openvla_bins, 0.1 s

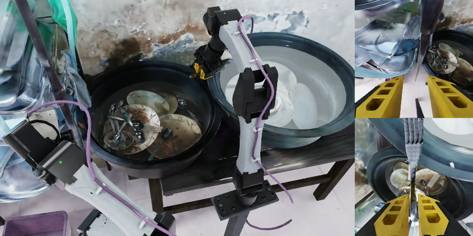R 85 -156 1062, -29 52 80, 57 77 -29, 11. L -314 56 790, -27 -24 93, 94 -26 21, 39. Camera 945, 0 -65 -76

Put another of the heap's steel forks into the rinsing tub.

147 120 134 129 136 134 13 128 128 128 128 128 128 110
